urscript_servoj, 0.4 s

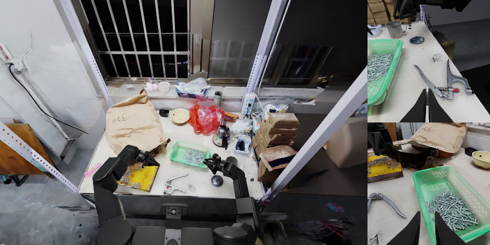R joints -27 25 11 -73 -39 56 30, 518 -146 156, 48 83 -28, 87 -50 -1, 18. L joints 64 -30 -74 46 -18 -73 72, 490 160 143, -22 -93 -30, -97 25 -5, 3. Camera -109 -54 1225, 67 4 -74, 5 -100 -2
servoj([-0.4688, 0.4326, 0.1915, -1.2788, -0.6756, 0.9780, 0.5159]) # right
rq_move(209) # right
servoj([1.1165, -0.5190, -1.2889, 0.7987, -0.3131, -1.2807, 1.2614]) # left
rq_move(248) # left

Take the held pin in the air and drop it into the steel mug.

servoj([-0.5066, 0.2404, 0.2528, -1.1675, -0.3396, 1.1506, 0.0434]) # right
rq_move(205) # right
servoj([1.1075, -0.3726, -1.1849, 0.7239, -0.1879, -1.2966, 1.1475]) # left
rq_move(255) # left
